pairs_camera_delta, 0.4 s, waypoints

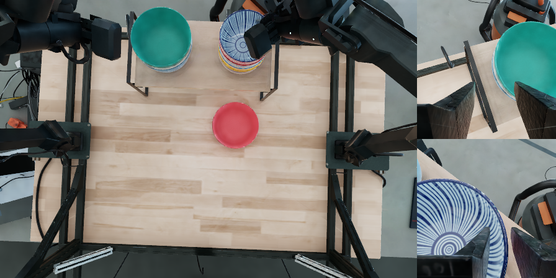R 131 -282 537, -43 -48 76, 79 -61 6, 19. L -225 -232 471, 30 -45 84, 93 35 -14, 35. Camera 799, -1 -2 -100

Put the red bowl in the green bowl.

R: position x=+0 y=+0 z=-22 rotation rx=-0.1 ry=+0.2 rz=+0.2 grip=+1 | L: position x=+84 y=+69 z=-15 rotation rx=+0.3 ry=+0.0 rz=+0.7 grip=+1
